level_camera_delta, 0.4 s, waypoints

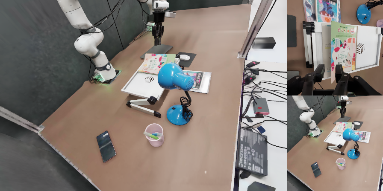R 18 387 827, -18 93 -32, -45 -37 -81, 26. Camera 642, -16 73 67, 98 21 0

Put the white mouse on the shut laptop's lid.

R597592558516510488537
